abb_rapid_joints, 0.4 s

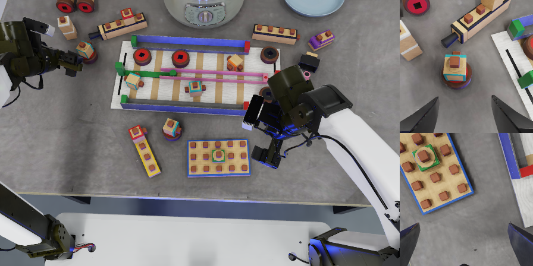R joints 24 81 64 -60 -9 -42, 250 -163 112, 10 23 -97, 93 -36 1, 88. L joints 10 102 70 -19 19 22, 464 330 95, 62 -23 -75, -32 -95 2, 51. Camera -2 -28 795, 35 2 -94, 3 -100 -1
T_ROB_R: MoveAbsJ [23.9,80.8,64.4,-60.5,-8.6,-42.1], vmax, fine, tool0;
T_ROB_R: g_MoveTo 88.2;
T_ROB_L: MoveAbsJ [10.2,101.9,70.2,-18.9,19.0,22.5], vmax, fine, tool0;
T_ROB_L: g_MoveTo 50.8;

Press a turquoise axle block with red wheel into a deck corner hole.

T_ROB_R: MoveAbsJ [26.2,83.2,62.2,-58.0,-10.7,-53.3], vmax, fine, tool0;
T_ROB_L: MoveAbsJ [11.3,107.7,71.8,-11.5,22.3,24.9], vmax, fine, tool0;
T_ROB_L: g_MoveTo 49.8;
